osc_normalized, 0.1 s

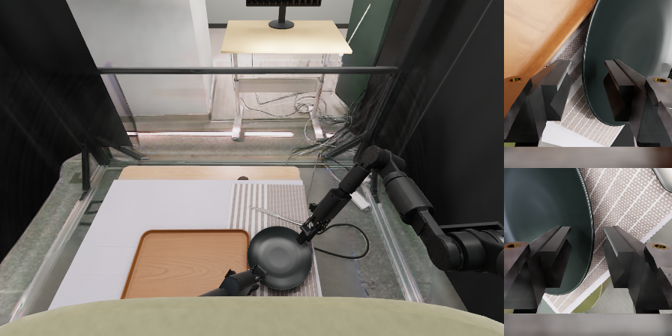R 488 -173 38, -28 45 -85, 44 -72 -53, 29. L 355 -15 37, 44 -40 -80, 59 -54 59, 29. Base. Camera 120 0 787, 67 0 -74, 0 -100 0

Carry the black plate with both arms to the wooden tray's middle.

[-0.004, 0.002, -0.005, 0.000, 0.000, 0.000, 0.27, 0.003, -0.002, -0.002, 0.002, -0.005, -0.006, 0.24, 0.000, 0.000, 0.000]
